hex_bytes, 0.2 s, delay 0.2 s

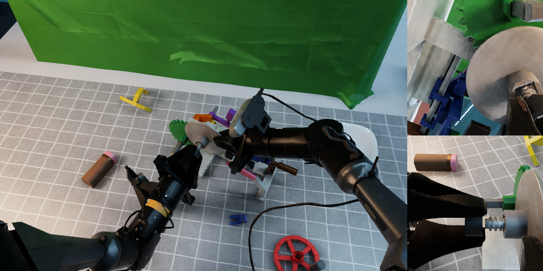R 38 520 359, -76 50 41, 47 0 88, 5. L -25 542 329, 47 1 88, -37 -90 21, 26. Camera 661, 0 82 58, 100 0 0

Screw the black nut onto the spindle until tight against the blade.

800800800800800800FFF7F880A8337DC7F5805CF7
